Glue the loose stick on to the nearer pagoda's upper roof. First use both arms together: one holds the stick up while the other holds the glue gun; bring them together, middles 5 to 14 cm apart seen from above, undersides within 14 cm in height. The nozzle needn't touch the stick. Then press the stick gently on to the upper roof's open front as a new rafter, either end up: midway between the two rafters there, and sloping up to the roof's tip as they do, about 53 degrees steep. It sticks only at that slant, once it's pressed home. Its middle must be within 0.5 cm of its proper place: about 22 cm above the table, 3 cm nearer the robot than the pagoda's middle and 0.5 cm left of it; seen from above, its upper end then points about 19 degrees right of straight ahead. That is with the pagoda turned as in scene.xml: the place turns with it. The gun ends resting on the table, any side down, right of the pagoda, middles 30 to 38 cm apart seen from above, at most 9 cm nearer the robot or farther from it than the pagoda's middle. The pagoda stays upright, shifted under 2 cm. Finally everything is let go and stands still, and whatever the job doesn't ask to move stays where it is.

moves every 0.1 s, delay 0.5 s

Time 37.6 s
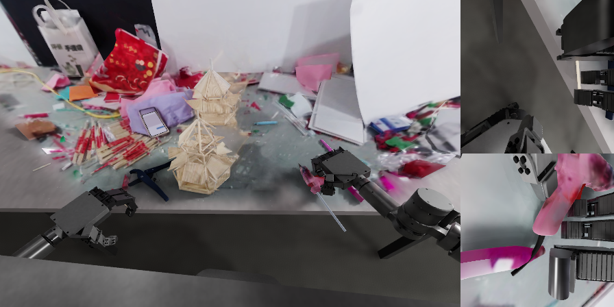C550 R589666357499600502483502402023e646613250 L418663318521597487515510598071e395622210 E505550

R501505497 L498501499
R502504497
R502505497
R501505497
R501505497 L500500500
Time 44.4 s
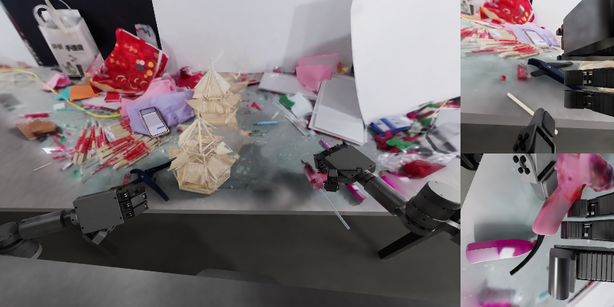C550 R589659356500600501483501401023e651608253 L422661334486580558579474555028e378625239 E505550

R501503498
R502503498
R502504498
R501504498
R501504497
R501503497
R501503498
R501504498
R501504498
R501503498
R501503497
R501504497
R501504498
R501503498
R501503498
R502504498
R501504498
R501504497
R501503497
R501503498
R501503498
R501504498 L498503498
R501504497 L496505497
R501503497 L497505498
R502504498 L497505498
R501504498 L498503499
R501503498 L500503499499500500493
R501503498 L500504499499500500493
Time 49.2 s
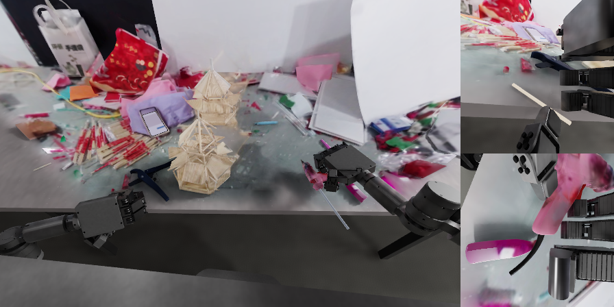C550 R589659356500600501483501402023e651608253 L421667334486579560580473554014e379625241 E505550

R501504498
R501504497
R501503497
R502504498
R502504498
R501503498
R501503498
R501504497
R501504498
R501503498
R501503497
R501504498
R501504498
R501503497
R501503497
R501504498
R502504498
R502504498
R501503498
R501503498
R501504497
R501504497
R501503498 L499499500
R501503498 L499497500
R501504498 L500498499500502501500
R501504498 L501498499500503500500
R502503498 L502498500500505500500
R501503497 L502500499500507500500
R501504497 L501500499500507500500
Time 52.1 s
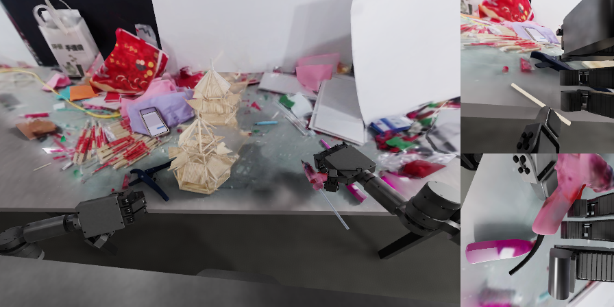C550 R589659356500600501483501402023e651608253 L421667334486579559580474554014e378625241 E505550

R501504498 L502499500500507500500
R501503498 L501499500500504500500
R501503498
R501504497
R502504498
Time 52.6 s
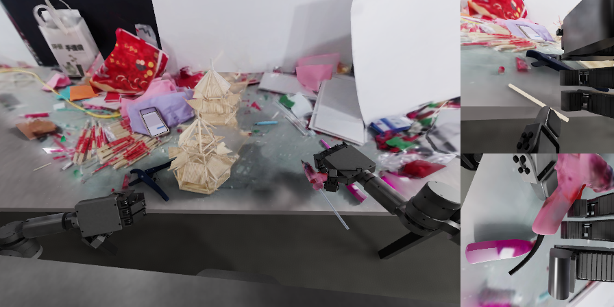C550 R589659356500600501483501401023e651608253 L421667333491580560585474546014e376624245 E505550

R501504498
R501503498
R501503497
R501503497
R501504498
R501504498
R502503498
R501503498
R501504497
R501504497
R501504498
R501503498
R501503498
R502504498
R501503498
R501503497
R501504497
R501504498
R501503498
R501503497
R502504498
R501504498 L500502500
R501503498 L500503500
R501503498 L500502500
R501504497 L500502500
R501504497 L500503500
R501503498 L500502500
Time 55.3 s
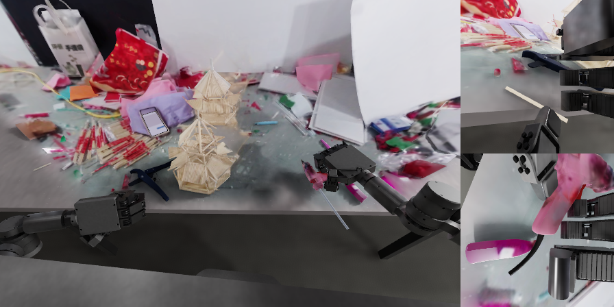C550 R589659356500600501483501402023e651608253 L421667333493580560586474543014e375623248 E505550

R501503498
R501504498 L500500500
R501504497 L500499500
R502504497
R502504498 L500500500500500500494
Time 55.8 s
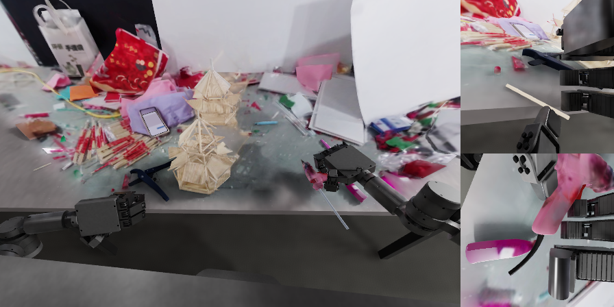C550 R589659356500600501483501402023e651608253 L421668333494579561587474543014e375623248 E505550

R501503498 L500500500500500500494
R501503498
R501504498
R501504498
R501503497 L500502500
R501503497 L500503499
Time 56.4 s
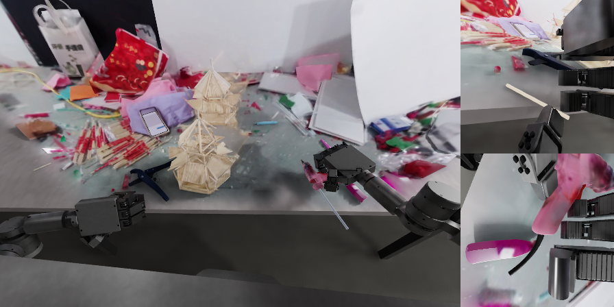C550 R589659356500600501483501402023e651608253 L421668333494580560587474543007e375623248 E505550

R501504498 L500502499
R501504498 L500502500
R501503498
R501503498
R501504497
R501504497
R502503498
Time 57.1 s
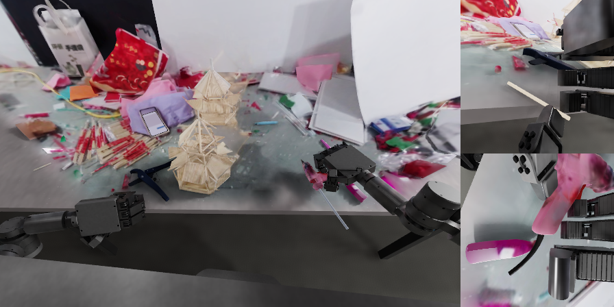C550 R589659356500600501483501402023e651608253 L421668333493579561587475543007e375623248 E505550

R502503498
R501503498
R501504498
R501504498
R501503497
R501503497
R501504498
R501504498
R501503498
R501503498
R501504497
R501504498
R501504498
R501503497
R501503497
R501503498
R502503498
R502504498
R501504498
R501504498
R501503497 L500499500
R501503497 L500498500
R501504498 L500497500500500500507
R501504498 L500497500500500500507
R501503498
R501504498
R501504497
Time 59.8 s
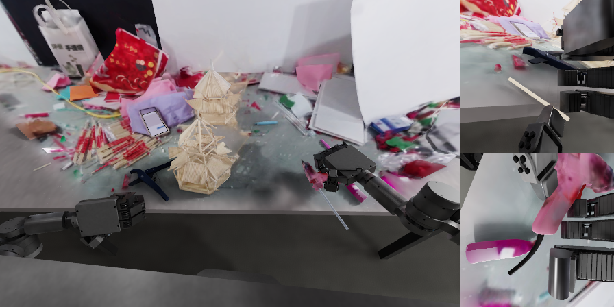C550 R589659356500600501483501401023e651608253 L421668333493580560587475543007e375623248 E505550

R501503497
R502504498
R502504498
R501503497
R501503498
R501504498
R501504498
R501503498
R501503497
R501504497
R501504498
R501503498
R501503498
R501503498
R501504497
R501504497
R502504498
R502503498
R501503498
R501504498
R501504497
R501503497
R501503498 L500500499500502500500
R501504498 L500500499500505500500
R501504498 L499500499500506500500
R501503498 L499500499501506500500
R501503497 L500501500501503500500
R502504498 L500502500
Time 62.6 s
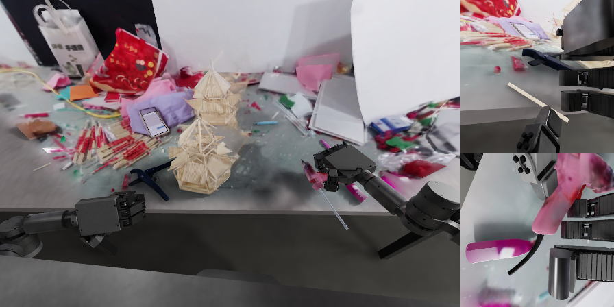C550 R589659356500600501483501402023e651608253 L422667333494580560587475542013e375623249 E505550

R502504498 L500503500
R501503497 L500503500
R501503497
R501504498
R501504498
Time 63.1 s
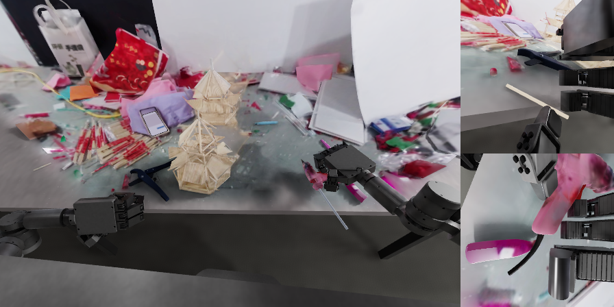C550 R589659356500600501483501402023e651608253 L421667332499579561590474535013e373622253 E505550

R501503498
R501503498
R501504498
R501504497
R501504497
R501504498
R501503498
R502503498
R502504498
R501504497
R501503497
R501503498
R501504498
R501504498
R501503498
R501503497
R501504497
R501504498
R502503498
R502503498
R501504498
R501504497
R501504497 L500500500500502500500
R501504498 L499500499500503500500
R501503498 L499499499500503500500
R501503498 L499500499500504500500
R501504498 L500499499
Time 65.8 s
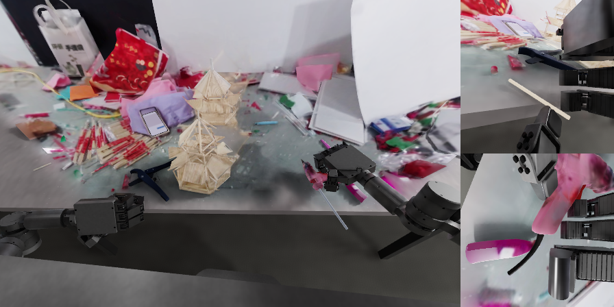C550 R589659356500600501483501402023e651608253 L421668332498579561590474535013e373622253 E505550

R501504497 L500498500
R501503497 L500498500
R502504498 L500497500
R502504498 L500498500
R501503498
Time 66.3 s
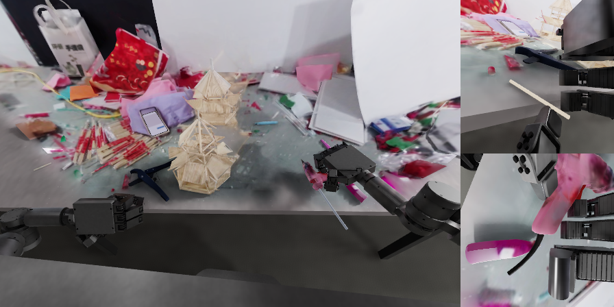C550 R589659356500600501483501402023e651608253 L421668332502579561592474531013e373621256 E505550

R501503498
R501504497
R501504497
R501504498
R501503498
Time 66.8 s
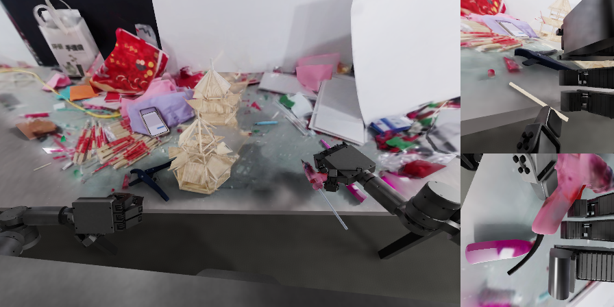C550 R589659356500600501483501402023e651608253 L421667332502579561592474530013e372621257 E505550

R501503498
R502504498
R501503497
R501503497
R501504498
R501504498
R501503498
R501503497
R502504497
R501504498
R501504498
R501504498
R501503498
R501503498
R502504497
R502504497
R501504498
R501503498
R501503498
R501503498 L500501501
R501504497 L500501502
R501504498 L501501502
R501504498
R502503497 L500501500
R501503497 L500502500
R501504498 L500502500
R501504498 L500502500
R501503498 L500502500
R501503498 L500502500
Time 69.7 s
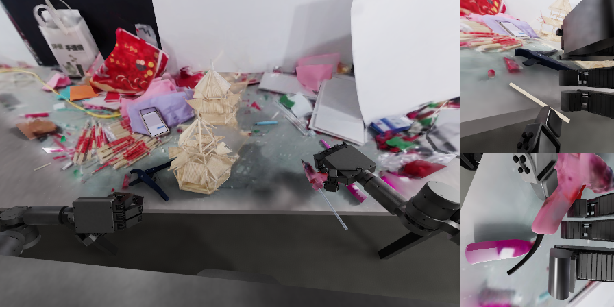C550 R589659356500600501483501402023e651608253 L421667332502579561592474530013e372621257 E505550

R502504498
R502504497
R501503497
R501504498
R501503498
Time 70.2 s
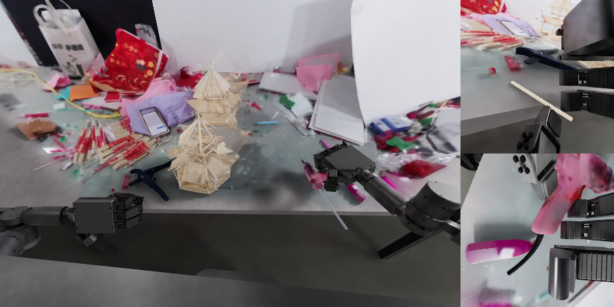C550 R589659356500600501483501401023e651608253 L421669332502579561592474530013e372621257 E505550

R501503498
R501504498
R501504497
R501503497
R501503498
R501504498
R502504498
R502503498
R501503498
R501504498
R501504497
R501503497
R501503498
R501504498
R502504497
R501503498
R501504498
R501504497
R501503498
R501503498
R501504497
R501504497
R501504498
R501503498
R501503498
R502504498 L500500500500500500496
R502504497
R501503497
R501503498
R501504498
R501504498
R501503498
R501503497
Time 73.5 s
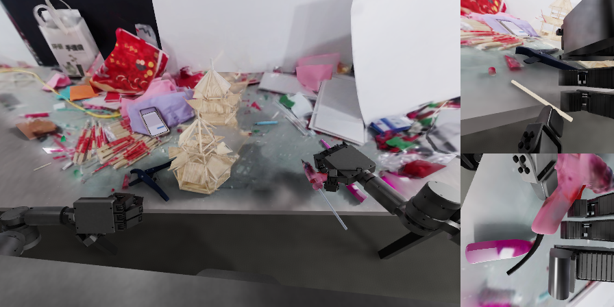C550 R589659356500600501483501402023e651608253 L421669332502579561592474530010e373621258 E505550

R501504497
R501504498
R501503498
R501503498
R501504498
R502504497
R501503497
R501503498
R501504498
R501504498
R501503498
R501503497
R501504497
R501504498 L500500500500500500495
R501503498 L500500500500500500495
R502503498
R502504498
R501504498
R501503497
R501503497
R501504498
R501504498
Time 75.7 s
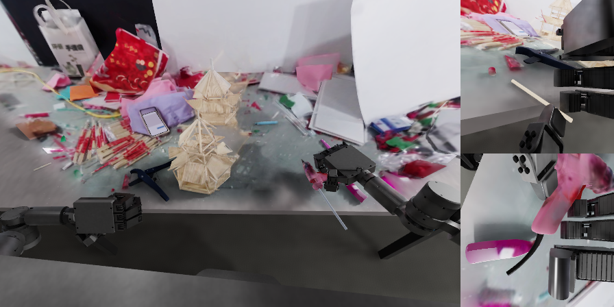C550 R589659356500600501483501401023e652607253 L421669332502579561592474530002e372621256 E505550

R501503498
R501503498
R501504497
R501504497
R501504498
R502503498
R501503498
R501504498
R501504497
R501503497
R501504498
R501503498
R502503498
R502504498
R501504497
R501504497
R501503498
R501503498
R501504498
R501504498
R502503497
R502503497
R501504498
R499493497 L505480497
R497482496 L509459493
R495478495 L518464493503502503500
R493478493 L526475495505504506500
R492485493499500501500 L521486498505503506500
R493492493498500502500 L514494500504502505500
R494495493498500502500 L512497499503502504500
R493494493499500502500 L512497499504502504500
R493494493499500502500 L513497500504502504500
R494495494498500502500 L511497500503502504500
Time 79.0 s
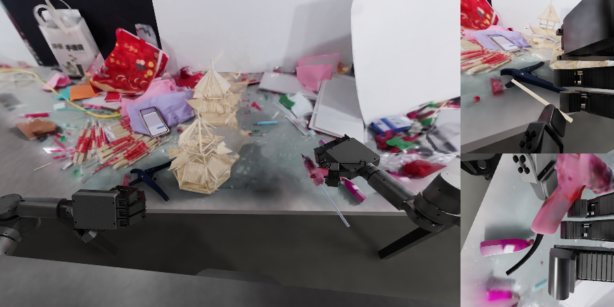C550 R586648354499600501483501401023e655602256 L430653330500576564594478525002e371621251 E505550

R493495494498501502500 L510498499503502503500
R492495493e496506498 L510498500503502503500
R491496492499500502500e496506497 L511498500502502503500
R491497492498500504500 L511497500503502503500
R492496493498500503500 L511497500503502503500
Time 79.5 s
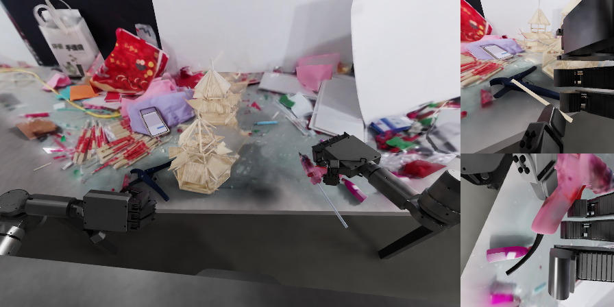C550 R581643351495600499483498402023e655601258 L437651329496572570597485521002e372622250 E505550

R491496492 L511498500503502503500
R491496492499501502500 L511498500503501504500
R493497494 L508499500502501503500
R493497494498500502500 L508499500502502502500
R492496493498500502500 L510498500502502503500
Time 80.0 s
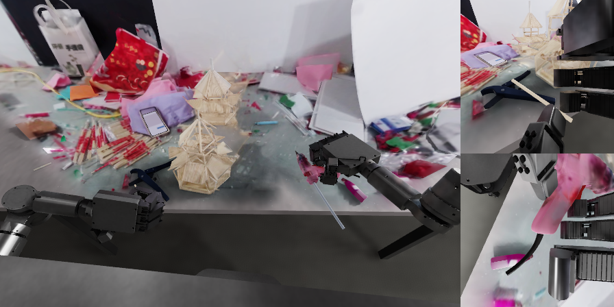C550 R577639348491600497482496402023e654602258 L442650329495568573598489517002e373622251 E505550

R491496493499500502500 L511497500503501503500
R491496493499500503500 L511498500503501503500e508503502
R491496493498501503500 L511498500503502503500
R491496492 L510497500503502503500
R491495492499500502500 L510498500503502503500
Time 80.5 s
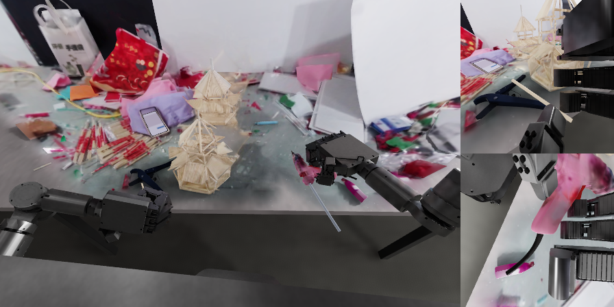C550 R572635345487599495481493402023e652604259 L447649328494565576599494513002e375622253 E505550

R494497494e494508496 L509499500502501503500
R494498494498500502500e492509497 L509498500502501503500
R491496493498501503500 L510497500503502503500
R490495493499501503500 L510498500503502503500
R491495493498500502500 L511498500503502503500
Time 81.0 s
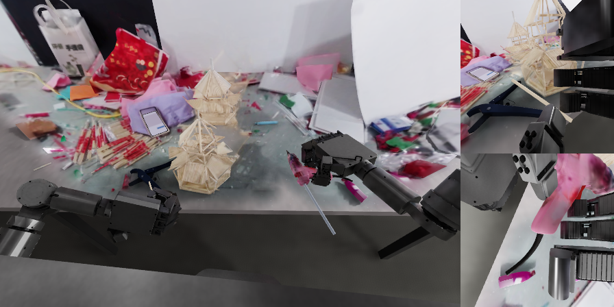C550 R567632342482598494481490402023e649606260 L453648328492560580599499510002e378623255 E505550

R491496493498500502500 L511497500503502503500
R491495493499501503500 L511498500503502503500
R491495493 L511498500502502503500
R493497495499500502500 L508498500502501502500
R492498495498500503500 L509498501503501502500
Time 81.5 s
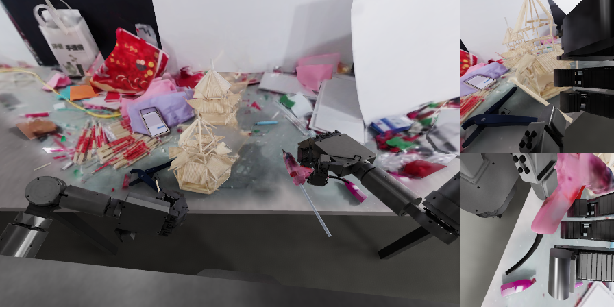C550 R562628338478597492481487403023e644610260 L459647328491555583600505507002e380624257 E505550

R491497494e486511497 L511498500503502503500
R490496493499501502500e484512496 L512497500503502504500
R489496493498501504500 L512497500503502504500
R490496494498500503500 L511497500503502503500
R490496493498500503500 L511497500503502503500
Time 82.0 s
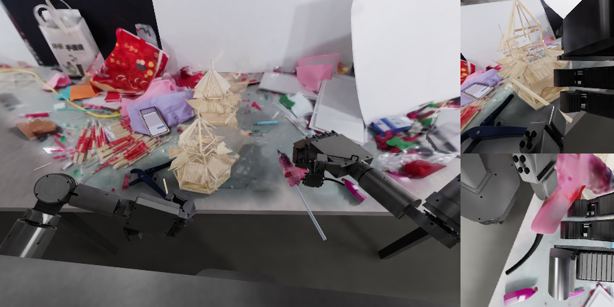C550 R557624336473596490481485403023e639612261 L464646328491551586599510504002e384624260 E505550

R490496494e482511494 L512498500503502503500
R490497495499501501500e480513493 L513497500503502504500
R489498495 L513497500503502504500
R490499496499500502500 L514497501504502504500
R489499496 L514497500504502504500
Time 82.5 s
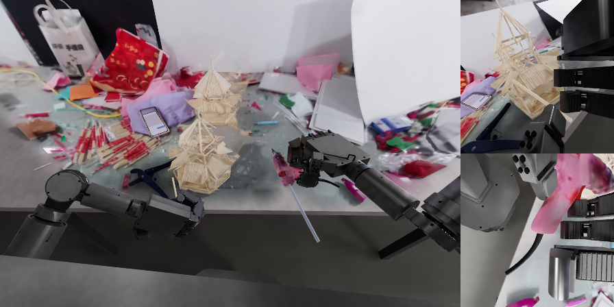C550 R551621333469594488481482404023e633615261 L470644328491546588599516502001e388624263 E505550

R489499496e480509494 L514496500504502504500
R490499497499501501500e478511491 L513497500503502504500
R490500497 L513497500503502504500
R490501498 L513497500504502504500
R490502499 L514497500504503504500
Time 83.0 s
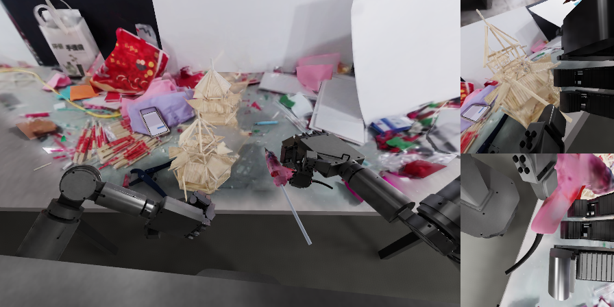C550 R545618330466593487481480404023e624619261 L478643328491539592597524499001e394624268 E505550

R491502499e483507491 L513497500503503503500
R492502499e481509488 L512497500503502503500e516499503
R492502499 L511498500503501503500e515499502
R493502499 L510498500502501503500
R494503499 L508498500502501503500
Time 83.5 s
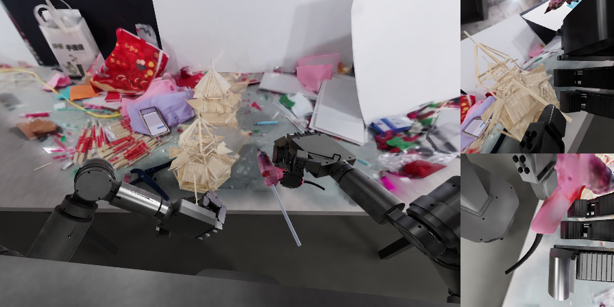C550 R539616330465593487481479404023e615622260 L485641327493532595595531497001e401623271 E505550

R495503499e487506489 L508498500502501502500
R495502499e485506487 L507498500502502502500
R494502499 L506498500
R496503500 L506499500501501501500
R497503500 L505499499501501502500
